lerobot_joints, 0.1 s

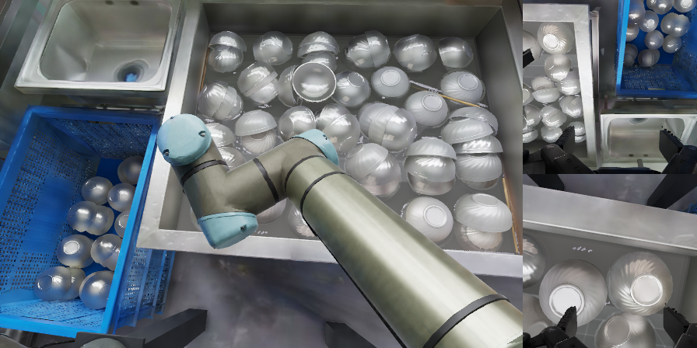R joints 123 -67 103 -127 -91 23, 418 93 229, 0 0 -100, -17 99 0, 87. L joints 73 -126 112 -104 -82 -14, 376 395 588, 48 1 -88, 0 100 1, 88. Camera 246 -47 901, 32 7 -94, 7 -100 -5
{"right_j1.pos": 122.7, "right_j2.pos": -67.2, "right_j3.pos": 103.2, "right_j4.pos": -126.7, "right_j5.pos": -90.8, "right_j6.pos": 23.4, "right_grip.pos": 100, "left_j1.pos": 73.2, "left_j2.pos": -126.0, "left_j3.pos": 112.0, "left_j4.pos": -104.0, "left_j5.pos": -82.2, "left_j6.pos": -13.7, "left_grip.pos": 100}

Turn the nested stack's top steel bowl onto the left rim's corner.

{"right_j1.pos": 126.2, "right_j2.pos": -58.2, "right_j3.pos": 99.5, "right_j4.pos": -131.9, "right_j5.pos": -90.7, "right_j6.pos": 26.9, "right_grip.pos": 100, "left_j1.pos": 73.2, "left_j2.pos": -126.0, "left_j3.pos": 112.0, "left_j4.pos": -104.0, "left_j5.pos": -82.2, "left_j6.pos": -13.7, "left_grip.pos": 100}
